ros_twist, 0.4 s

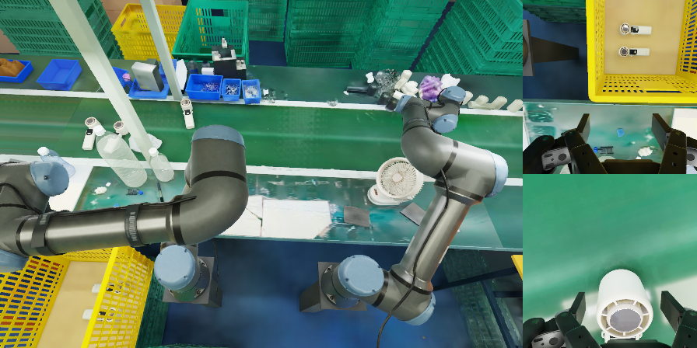R 669 -719 31, -1 -1 -100, -28 -96 1, 82. L 87 613 275, 0 0 -100, -3 100 0, 70. Camera -156 34 1023, 52 0 -85, 4 -100 3

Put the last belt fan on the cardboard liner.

right_twist: {linear: {x: 0.002, y: -0.002, z: 0.003}, angular: {x: 0.00, y: -0.02, z: 0.00}}
right_gripper: {position: 0.014}
left_twist: {linear: {x: 0.000, y: 0.000, z: 0.000}, angular: {x: 0.00, y: 0.00, z: 0.00}}
left_gripper: {position: 0.071}
